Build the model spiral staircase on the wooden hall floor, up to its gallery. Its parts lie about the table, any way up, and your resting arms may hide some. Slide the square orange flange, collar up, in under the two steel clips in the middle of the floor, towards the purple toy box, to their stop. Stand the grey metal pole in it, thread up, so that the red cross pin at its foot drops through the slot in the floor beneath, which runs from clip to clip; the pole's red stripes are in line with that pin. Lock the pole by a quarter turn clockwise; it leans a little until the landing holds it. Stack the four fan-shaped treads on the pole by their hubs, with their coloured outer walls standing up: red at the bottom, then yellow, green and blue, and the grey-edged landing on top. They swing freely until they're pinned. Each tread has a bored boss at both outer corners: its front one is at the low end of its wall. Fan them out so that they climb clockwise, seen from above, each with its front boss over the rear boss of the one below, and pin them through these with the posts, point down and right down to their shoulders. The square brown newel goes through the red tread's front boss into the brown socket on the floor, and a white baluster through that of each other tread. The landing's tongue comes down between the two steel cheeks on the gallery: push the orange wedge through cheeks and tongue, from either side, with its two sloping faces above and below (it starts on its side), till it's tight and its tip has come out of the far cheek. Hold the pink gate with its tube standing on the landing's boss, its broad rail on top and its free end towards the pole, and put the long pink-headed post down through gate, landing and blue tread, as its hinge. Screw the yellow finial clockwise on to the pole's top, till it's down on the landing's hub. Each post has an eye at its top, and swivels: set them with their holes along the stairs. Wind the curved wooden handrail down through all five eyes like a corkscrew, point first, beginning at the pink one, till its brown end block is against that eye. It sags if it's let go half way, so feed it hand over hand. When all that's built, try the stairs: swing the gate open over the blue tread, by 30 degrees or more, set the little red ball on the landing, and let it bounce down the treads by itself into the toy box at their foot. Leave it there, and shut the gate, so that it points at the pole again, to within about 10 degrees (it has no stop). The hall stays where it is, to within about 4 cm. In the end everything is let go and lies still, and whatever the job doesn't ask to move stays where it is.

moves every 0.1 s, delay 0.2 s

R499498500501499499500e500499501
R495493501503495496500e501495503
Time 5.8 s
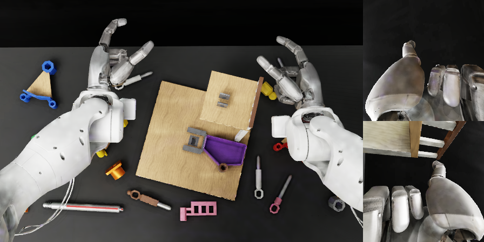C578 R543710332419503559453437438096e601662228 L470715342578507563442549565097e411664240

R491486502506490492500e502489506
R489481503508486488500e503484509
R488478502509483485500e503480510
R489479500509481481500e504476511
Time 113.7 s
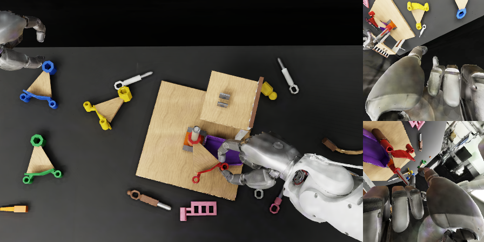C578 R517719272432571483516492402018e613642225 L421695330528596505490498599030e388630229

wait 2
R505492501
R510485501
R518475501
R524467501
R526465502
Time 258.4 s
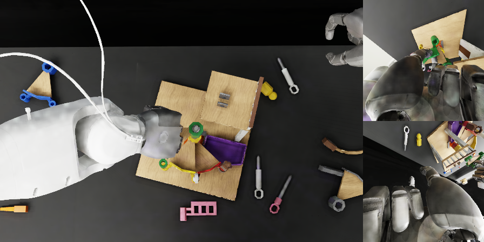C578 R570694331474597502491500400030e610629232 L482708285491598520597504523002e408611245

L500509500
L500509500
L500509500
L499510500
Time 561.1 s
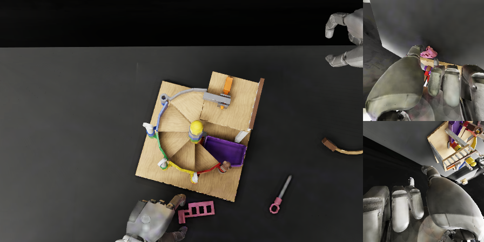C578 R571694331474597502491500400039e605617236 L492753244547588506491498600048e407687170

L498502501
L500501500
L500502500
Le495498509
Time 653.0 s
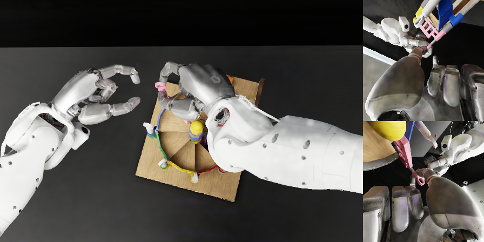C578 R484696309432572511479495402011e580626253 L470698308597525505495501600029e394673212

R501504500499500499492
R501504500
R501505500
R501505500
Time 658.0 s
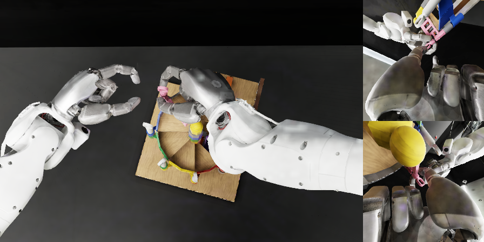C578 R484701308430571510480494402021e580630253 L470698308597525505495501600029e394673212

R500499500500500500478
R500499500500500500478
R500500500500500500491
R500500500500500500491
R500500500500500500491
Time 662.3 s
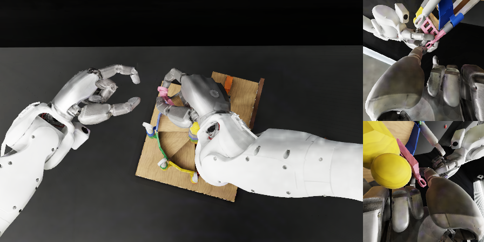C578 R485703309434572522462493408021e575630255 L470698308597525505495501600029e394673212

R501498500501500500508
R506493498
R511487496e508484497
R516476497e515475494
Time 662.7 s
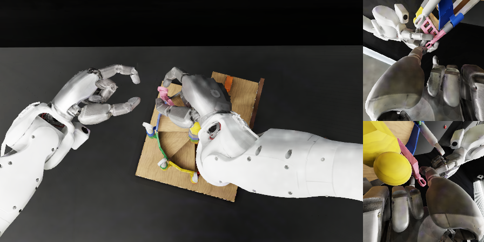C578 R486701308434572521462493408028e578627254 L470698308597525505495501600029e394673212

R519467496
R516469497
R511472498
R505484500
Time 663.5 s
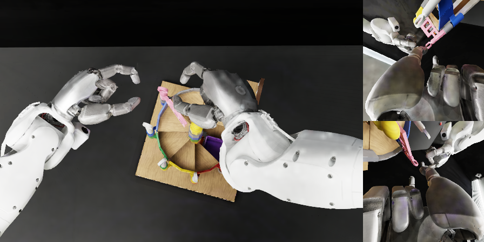C578 R494686306434572522462494408028e586616249 L470698308597525505495501600029e394672213

L499501501500501502500e499498502
L496503505500503508500e498493507
L490505511501504516500e496487513
L482506516502505523500e495481517
L470505522501504528500e494476518
L456502526501501531500e493472518
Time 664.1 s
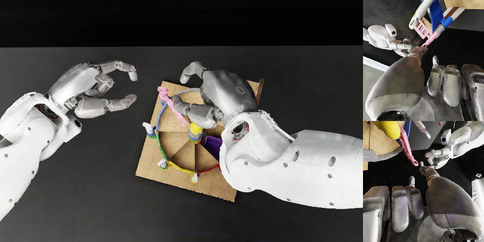C578 R494686306434572522462494408028e586616249 L464701314585552498502500600029e393666218

L444498528501498533500e492470515
L435492528501496532500e493470512
L432487526500494529500e494472509
L436483521500492525500e495476506
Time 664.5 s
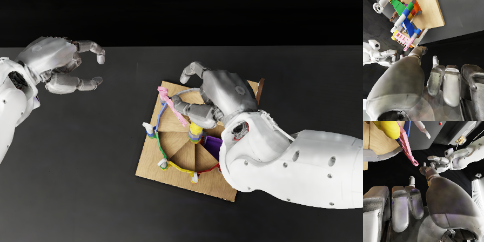C578 R494686306434572522462494408028e586616249 L443701324555583500500500600029e390656223

L449483514501493519500e495481502
L468489507500495511500e497489501
L488495503500498504500e499496500
hold
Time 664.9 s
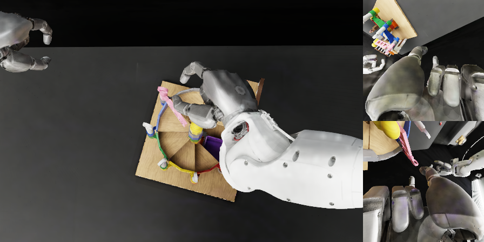C578 R494686306434572522462494408028e586616249 L421695330529596504490499600029e388648225

hold
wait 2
R495493500
R491487501
R489483501
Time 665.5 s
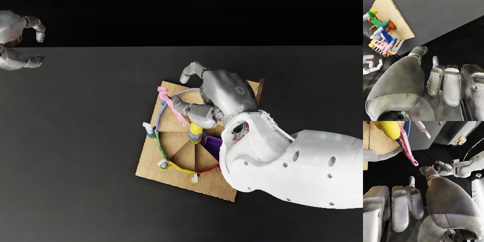C578 R493684306434572522462494408028e585614250 L420695330528596504490498599029e388647226

R488482501
R493490501e491486501
R498498500e494490500
hold
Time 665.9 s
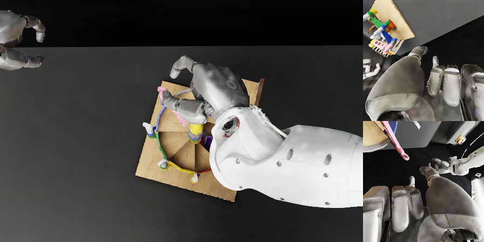C578 R489679306434572522462493408028e583612250 L420695330528596504490498599029e388647226

hold
hold
R499499501501499500500e500500500
R493495501503495499500e500501500
R485491500507489498500e498502501
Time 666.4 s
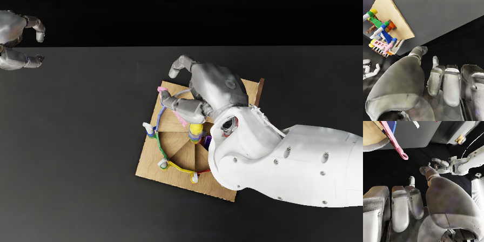C578 R489679306434572522462494408029e582610250 L420695330528596504490498599029e388647226

R479489499510484498500e496502502
R475488497513480497500e495503503
R473488494515477495500e494504503
R473490491516475492500e494505504
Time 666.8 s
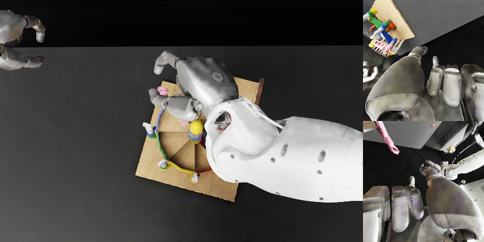C578 R480674306432571517485510402029e581611251 L420695330528596504490498599029e388647226

R475494489517474490500e493505504
R478500487517473488500e492505504
R483506487517472486500e492506504
R490511489516473484500e492506504
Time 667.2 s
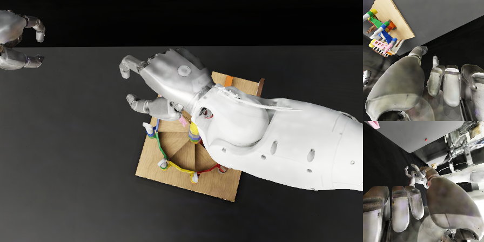C578 R469671301438578510528534410029e578613252 L420695330528596504490498599029e388647226

R497516492515475481500e492506504
R504520496514478479500e492506503
R511522500513481479500e492506503
R516522505511483478500e492506503
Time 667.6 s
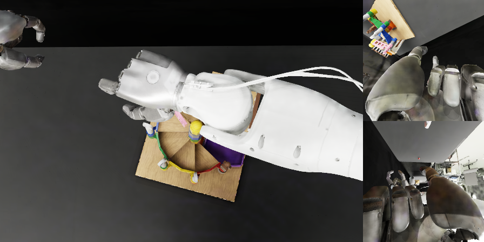C578 R468678297459591510570538439029e574616254 L420695330528596504490498599029e388647226

R519521509509487478500e492506503
R521518511508490480500e493505502
R522515512507492482500e494505502
R521512512505495484500e494504502
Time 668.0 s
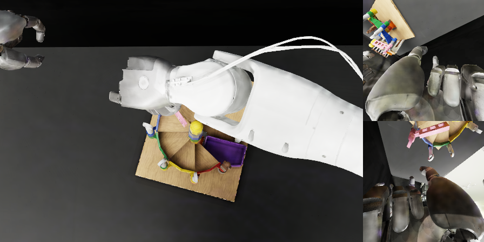C578 R476687301488598518590519461029e571618255 L420695330528596504490498599029e388647226

R518509511503497487500e495503501
R513505508503498490500e496503501
R507503504502499494500e498502501
R502501501e499501500
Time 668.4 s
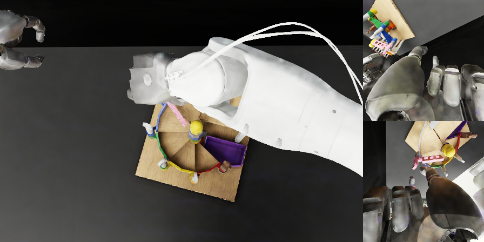C578 R484691305507597525594502467029e569619256 L420695330528596504490498599029e388647226

hold
hold
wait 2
R501503501500499500511
R502505502500499500511
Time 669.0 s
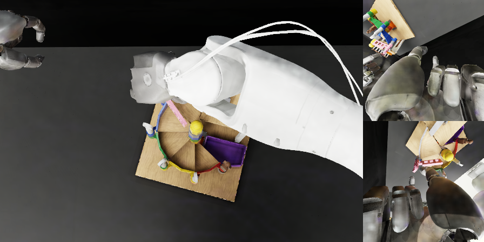C578 R484691306508596525594500467029e569620256 L420695330528596504490498599029e388647226

R502505502500499500506
R501504502
R500503501e496493500
R500503500e496492500
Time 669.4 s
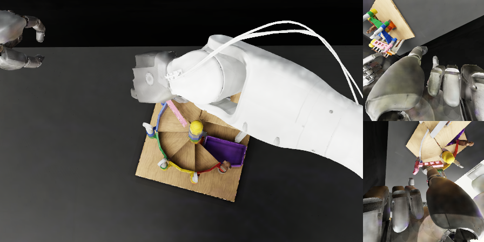C578 R485693306508597525595500468039e568620256 L420695330528596504490498599029e388647226

R500501502
R500503502
R500504501
R501504500500499500500
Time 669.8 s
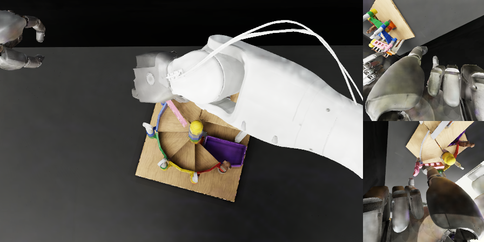C578 R485694307508596525595500468039e567619256 L420695330528596504490498599029e388647226

R501503501
R500503501e496494500
R500504501e495493500
R499502502
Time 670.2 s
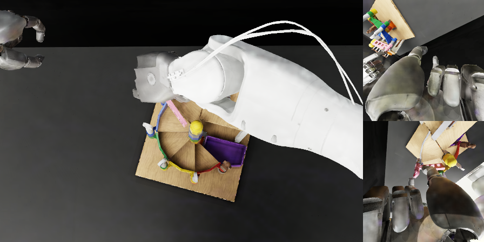C578 R486696307508597525595500469039e566619256 L420695330528596504490498599029e388647226

R500503501
R500503501
R500502501
R500501500501500500460
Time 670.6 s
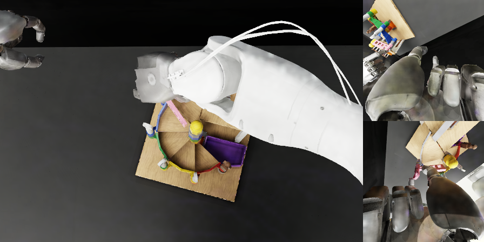C578 R485697308508596525595500469039e565618256 L420695330528596504490498599029e388647226

R500500500501500500460
R501500500500500500485
R501501500500500500485
R501501500500500500485
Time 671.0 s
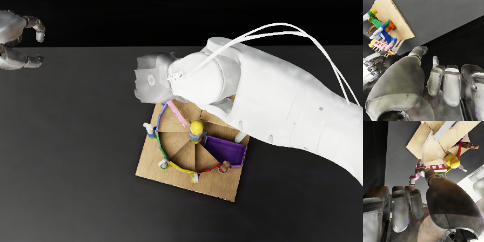C578 R485697308507596526595501469019e565619256 L420695330528596504490498599029e388647226

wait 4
R501500500500503500490
R500500500500506500490
R500500500499511500490
R501500500499515500490
R501500500500517500490
R500500500500518500490
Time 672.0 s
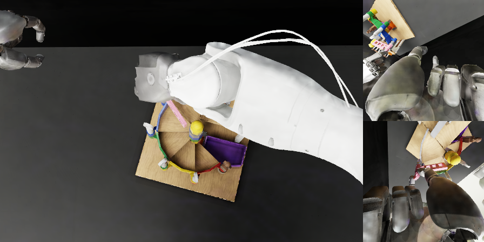C578 R485697308512596524588501452019e566619256 L420695330528596504490498599029e388647226

R500500500500517500490
R501500500500516500490
R501500500500512500490
R500500500500507500490
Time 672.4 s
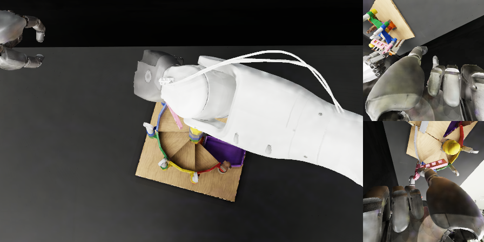C578 R485697308517596521574501433019e566620256 L420695330528596504490498599029e388647226

R500500500499504499490
hold
hold
hold
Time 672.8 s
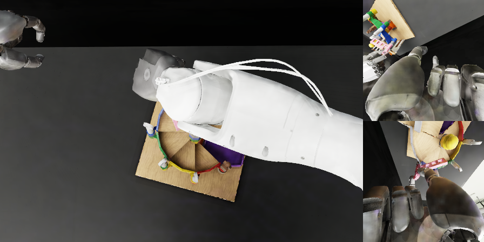C578 R485697308519596519570501428019e566621256 L420695330528596504490498599029e388647226

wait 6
R500499499500500500514
R500499499500500500508
R500499500500500500516
R499498500500500501512
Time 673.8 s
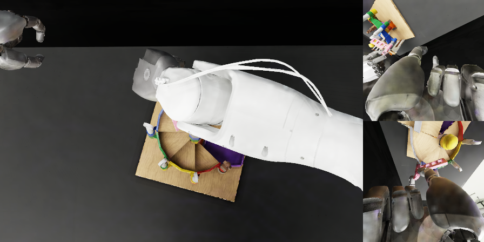C578 R485697308519596519569500428022e566621256 L420695330528596504490498599029e388647226

R499498500500499501508
R499498500
R497490498
R496483497
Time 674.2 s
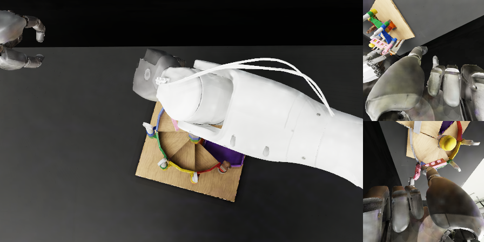C578 R485697308519596519570500428034e567620256 L420695330528596504490498599029e388647226

R495472497
R494463495
R495467497
R497475498
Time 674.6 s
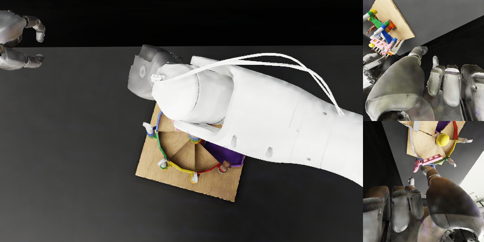C578 R483685306519596519570500428034e567616256 L420695330528596504490498599029e388647226

R499487499
R499497500
hold
hold
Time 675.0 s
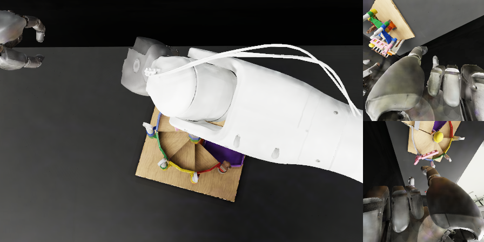C578 R482679305519596519570500428034e568612255 L420695330528596504490498599029e388647226

R497506496500497500500e500503501
R492520486501488500500e500509502
R487535473500478501500e501515503
R487541464499474501500e501518503
R490537463499475500500e500517502
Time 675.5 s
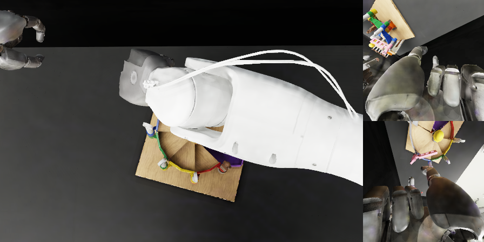C578 R479687299514596522582501442034e568615255 L420695330528596504490498599029e388647226

R494524473499483500500e500511501
R498509489500494500500e500504501
R500501499
R500500501
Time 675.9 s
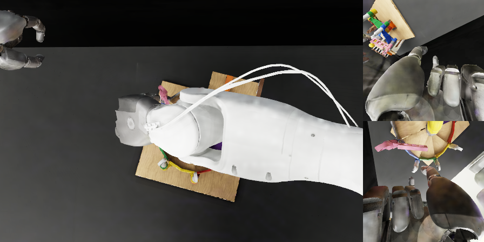C578 R477698288509597524593500465034e568620256 L420695330528596504490498599029e388647226

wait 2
R500502501500499500505
R500504502500498500505
R500505502500497500500
R501504502501497500500
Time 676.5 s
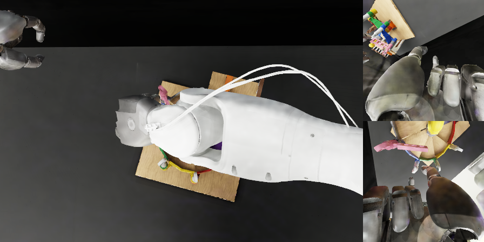C578 R477699289508597525594500466038e568620256 L420695330528596504490498599029e388647226

R500502501
R500502501
R500504501
R500504501
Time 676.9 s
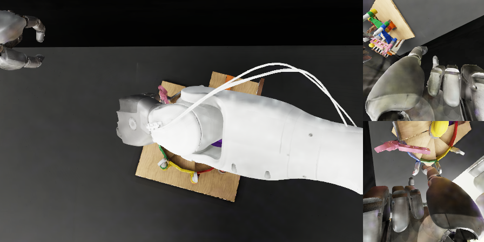C578 R477700289508596526595501468038e567621256 L420695330528596504490498599029e388647226

R500503500
R500503500
R500503501500499500500
R500503501
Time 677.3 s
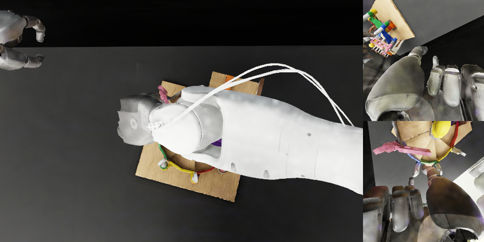C578 R478702290508596526595501468038e567622256 L420695330528596504490498599029e388647226

R500502500
R500502500
R500503501
R500504501
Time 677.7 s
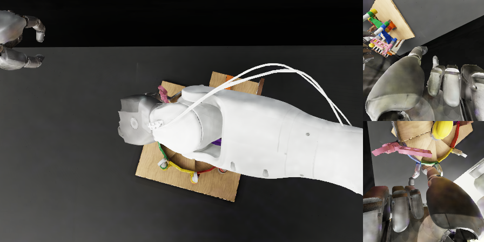C578 R478703290508596526595501469038e567622256 L420695330528596504490498599029e388647226

R500504500
R500502500
R499501500500499500460
R499500500500499500460
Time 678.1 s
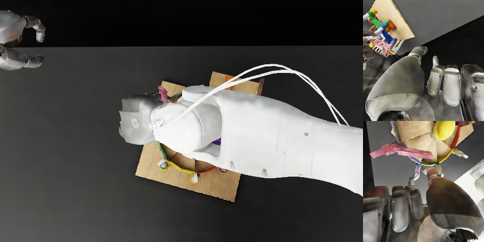C578 R478704291508596526595501469038e566623257 L420695330528596504490498599029e388647226

R501500500500500500485
R501500500500500500485
R501500500500500499485
hold
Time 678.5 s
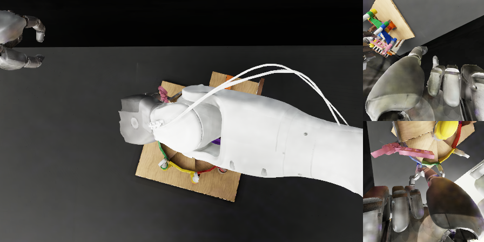C578 R477704291508596526595501469019e566623257 L420695330528596504490498599029e388647226

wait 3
R500501500500498500490
R500501500500496500490
R500500500500491500490
R500500500500487500490
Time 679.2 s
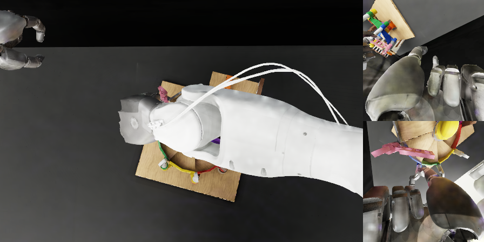C578 R477704291507596526596501472019e566623257 L420695330528596504490498599029e388647226

R500500500500486500490
R500500500500486500490
R501500500500490500490
R501500500500493500490
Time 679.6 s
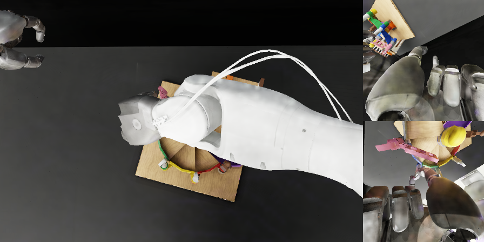C578 R478704291501596527600501493019e565622257 L420695330528596504490498599029e388647226

R500500500500497499490e494493500
Re495493500
hold
hold
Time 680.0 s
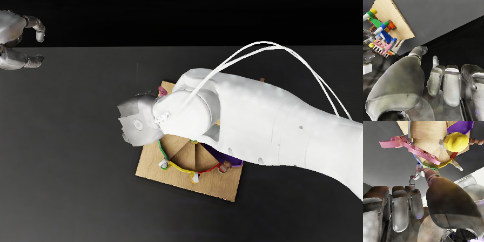C578 R478704291500596527600500498019e563621257 L420695330528596504490498599029e388647226

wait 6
R501500500500500500514
R501500499500500500508
R500499500500500500516
R499498500500500501512
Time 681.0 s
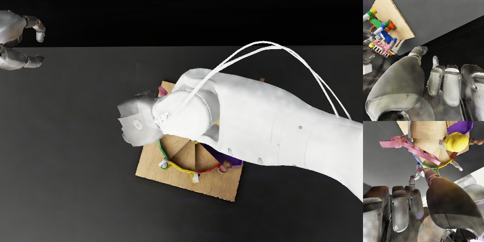C578 R478704290501596527600500498022e563620257 L420695330528596504490498599029e388647226

R499497499500500501508e496492499
R498497499e495490499
R497489498
R498482495
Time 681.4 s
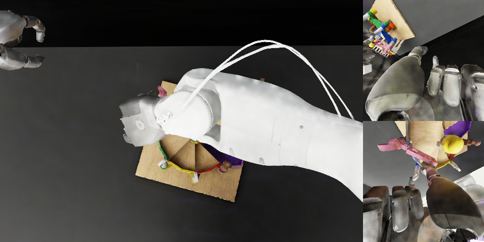C578 R479704290501596527600500498034e563618256 L420695330528596504490498599029e388647226

R499471494
R499464493
R499468496
R498474497e499478494
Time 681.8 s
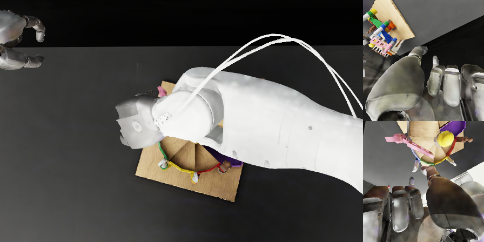C578 R478693288501596527600500498034e565612255 L420695330528596504490498599029e388647226

R498486498e497484496
R498496500
hold
hold
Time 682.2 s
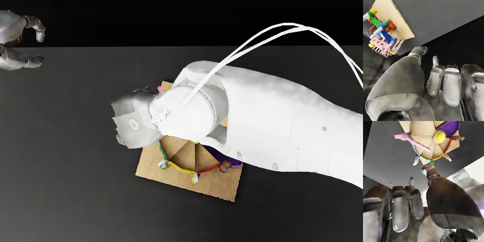C578 R478686287501596527600500498034e565606253 L420695330528596504490498599029e388647226

hold
hold
R505498503e505500499
R520494512500503503500e520501497
R539490522500508506500e539503492
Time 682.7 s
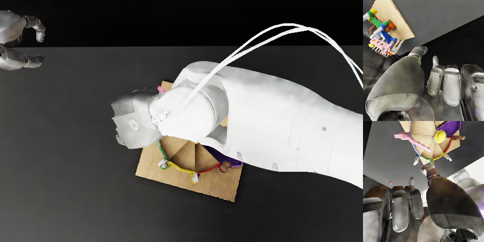C578 R479686287500596527600501498034e569606253 L420695330528596504490498599029e388647226

R555488528501511508500e552506486
R566488528501512509500e559508478
R572488524501513509500e559510472
R571490517502513508500e555512467
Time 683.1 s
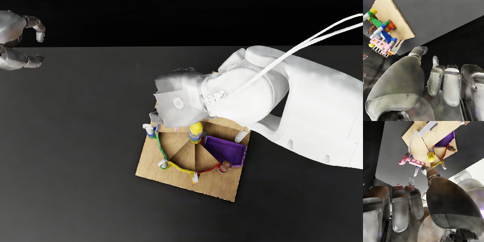C578 R501681298493596528598512484034e586608247 L420695330528596504490498599029e388647226

R564493511502511507500e546512466
R551496505501509505500e534509471
R531497502501506503500e519506482
R511499501e507502493
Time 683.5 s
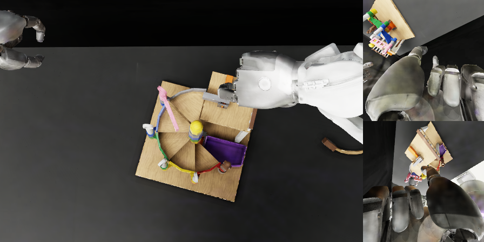C578 R527678303488594532592523468034e605612235 L420695330528596504490498599029e388647226

hold
hold
hold
hold
